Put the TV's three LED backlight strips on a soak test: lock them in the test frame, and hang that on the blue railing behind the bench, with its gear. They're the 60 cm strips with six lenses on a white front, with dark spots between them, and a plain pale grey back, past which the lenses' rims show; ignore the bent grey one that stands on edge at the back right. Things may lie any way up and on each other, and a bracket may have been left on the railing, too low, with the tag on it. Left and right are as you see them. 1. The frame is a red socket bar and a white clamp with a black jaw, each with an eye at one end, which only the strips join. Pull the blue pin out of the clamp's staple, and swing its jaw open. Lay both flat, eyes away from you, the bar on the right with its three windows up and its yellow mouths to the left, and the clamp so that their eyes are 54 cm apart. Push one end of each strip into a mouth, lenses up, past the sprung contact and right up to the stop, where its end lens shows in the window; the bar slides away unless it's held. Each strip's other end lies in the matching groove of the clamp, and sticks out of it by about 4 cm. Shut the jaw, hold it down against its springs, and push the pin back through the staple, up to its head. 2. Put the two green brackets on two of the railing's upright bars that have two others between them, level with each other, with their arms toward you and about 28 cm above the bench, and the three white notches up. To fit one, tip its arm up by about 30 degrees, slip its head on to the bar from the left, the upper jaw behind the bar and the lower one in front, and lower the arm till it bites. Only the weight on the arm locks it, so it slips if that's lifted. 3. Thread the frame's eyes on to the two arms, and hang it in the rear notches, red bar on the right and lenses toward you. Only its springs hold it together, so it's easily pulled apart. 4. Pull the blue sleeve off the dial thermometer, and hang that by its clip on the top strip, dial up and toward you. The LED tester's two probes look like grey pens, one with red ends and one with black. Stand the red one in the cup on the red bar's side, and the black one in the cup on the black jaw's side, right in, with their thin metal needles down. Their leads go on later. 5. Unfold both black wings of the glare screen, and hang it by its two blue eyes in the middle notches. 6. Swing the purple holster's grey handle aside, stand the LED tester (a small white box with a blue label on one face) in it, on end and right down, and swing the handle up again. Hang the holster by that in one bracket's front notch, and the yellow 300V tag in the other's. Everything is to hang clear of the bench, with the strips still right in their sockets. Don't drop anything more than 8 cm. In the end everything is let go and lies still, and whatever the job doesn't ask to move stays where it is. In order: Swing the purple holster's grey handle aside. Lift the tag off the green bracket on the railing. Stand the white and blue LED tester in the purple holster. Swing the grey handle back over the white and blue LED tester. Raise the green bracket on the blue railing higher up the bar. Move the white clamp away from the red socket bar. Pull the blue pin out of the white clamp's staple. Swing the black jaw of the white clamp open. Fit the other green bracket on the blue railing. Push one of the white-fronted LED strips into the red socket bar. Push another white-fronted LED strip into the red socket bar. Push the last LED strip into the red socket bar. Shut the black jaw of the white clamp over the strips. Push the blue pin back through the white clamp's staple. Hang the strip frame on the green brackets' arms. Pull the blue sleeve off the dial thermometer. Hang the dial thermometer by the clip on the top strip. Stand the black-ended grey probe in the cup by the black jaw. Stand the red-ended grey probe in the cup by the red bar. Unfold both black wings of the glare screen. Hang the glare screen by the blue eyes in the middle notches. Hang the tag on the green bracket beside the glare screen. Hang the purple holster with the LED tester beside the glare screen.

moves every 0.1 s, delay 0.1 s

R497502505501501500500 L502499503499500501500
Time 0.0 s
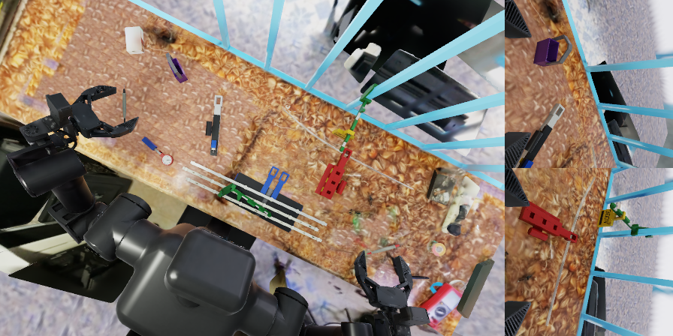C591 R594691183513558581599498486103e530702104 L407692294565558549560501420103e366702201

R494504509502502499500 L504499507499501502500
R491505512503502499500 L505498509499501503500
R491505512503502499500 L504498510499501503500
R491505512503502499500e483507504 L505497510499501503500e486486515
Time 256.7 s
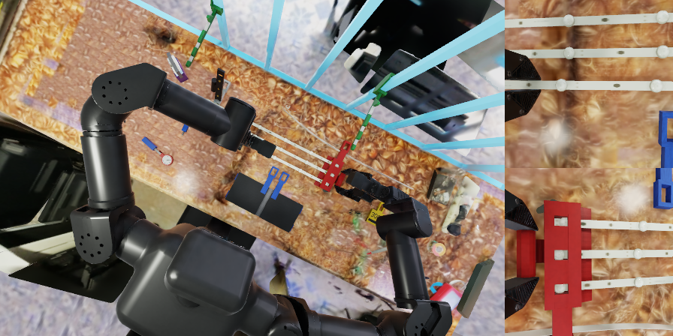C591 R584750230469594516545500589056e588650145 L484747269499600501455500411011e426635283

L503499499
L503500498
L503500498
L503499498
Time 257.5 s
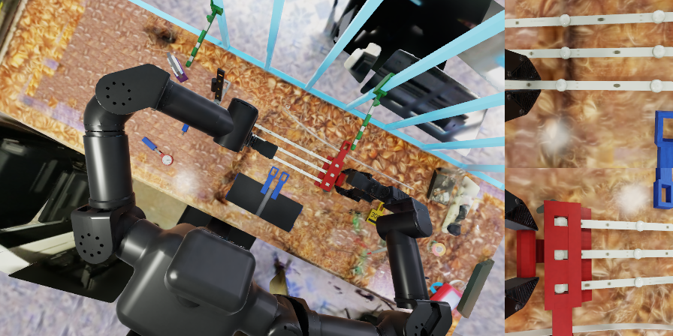C591 R584750230469594516545500589056e588650145 L485747268498600501455500411010e428635282

L505499498
L506499497
L507498497
L508498497
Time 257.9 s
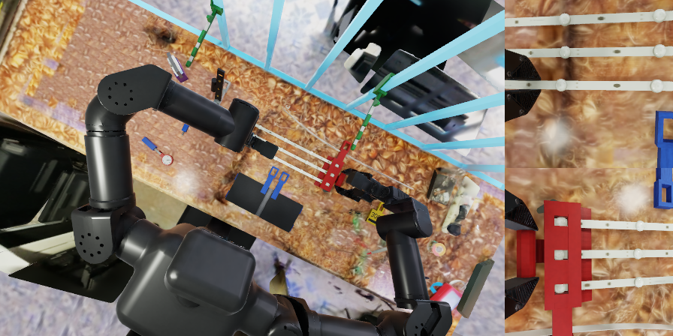C591 R584750230469594516545500589056e588650145 L485747268497600501455500411010e428635282

L500500500500500500490
L500500500
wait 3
L501501500
L501502500500500498490
L501502500499501497490
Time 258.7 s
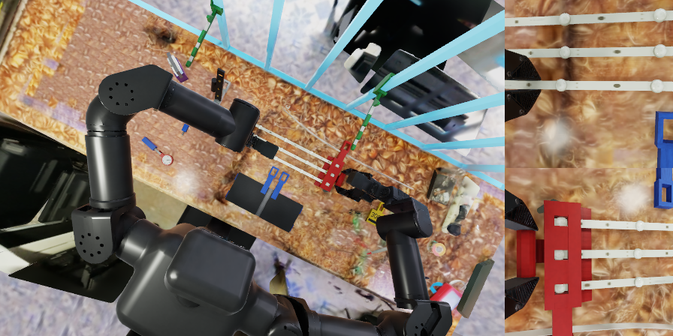C591 R585750230469594516545500589056e588650145 L486747268497600501455500411010e428635282

L501502500499501497490
L502501499
L502500499
hold
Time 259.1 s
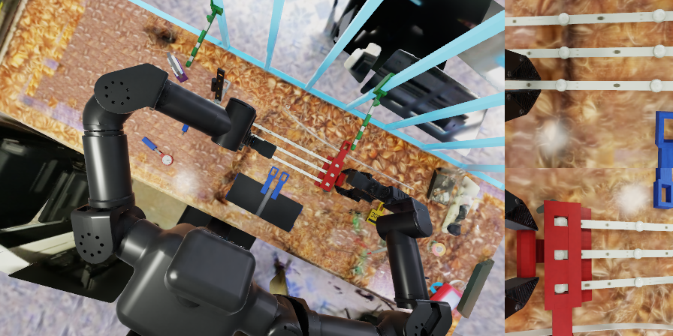C591 R584750230469594516545500589056e588650145 L485748269500600500455500411010e426636283

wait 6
L502500499500500499514
L502500499500500499510
L501500499500500500508
hold
hold
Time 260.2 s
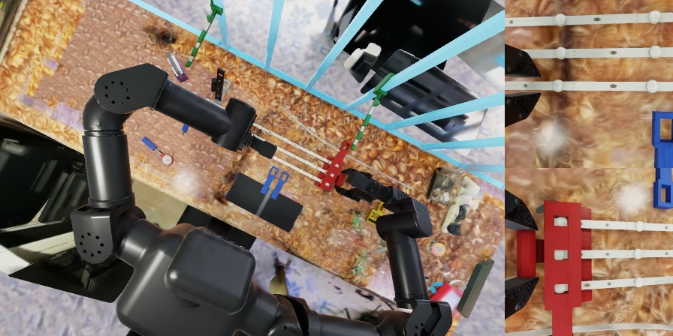C591 R584750230469594516545500589056e588650145 L486748268501600500455500411019e426636283

hold
hold
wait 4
L499478506
L497456511
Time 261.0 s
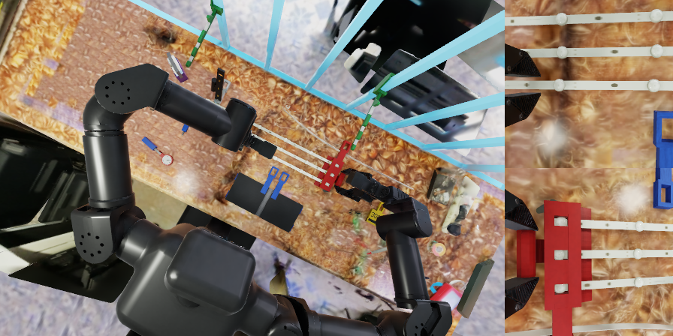C591 R584750230469594516545500589056e588650145 L485746268499600499455499411019e424633282

L497448527501500498507
L494453538501500498507e470475496
L490460545501499499519e469481495
L489464546501500499515
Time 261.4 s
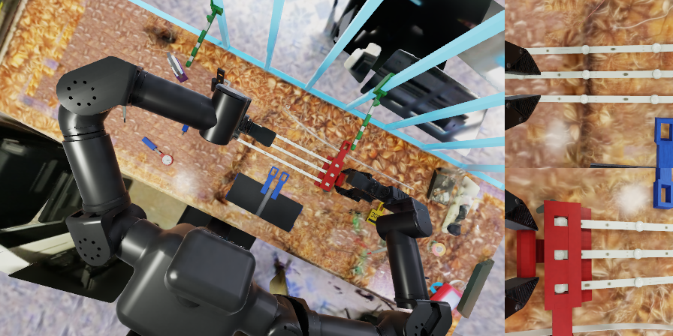C591 R584750230469594516545500589056e588650145 L482728281500600499454499411029e416624281

L488467548501500499511
L486468550
L490478537
L494488523e491500499
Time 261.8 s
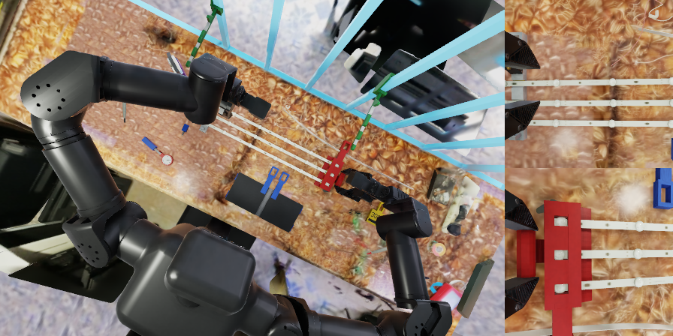C591 R584750230469594516545500589056e588650145 L478716298500600500454500411039e408619279

L496493514e494503500
L496494512
L496494513
L496493514
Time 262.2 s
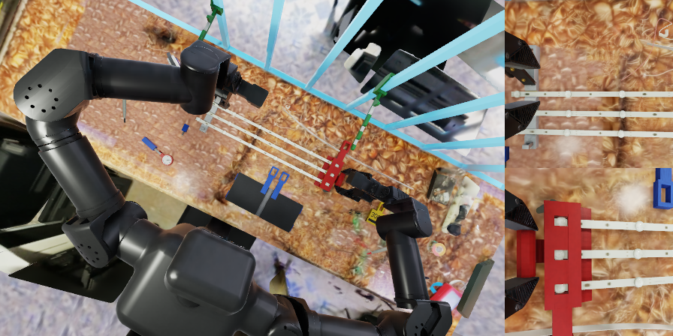C591 R584750230469594516545500589056e588650145 L477714303500600500454500411039e406619278

L496493514
L497494512
L496495512
L496495513
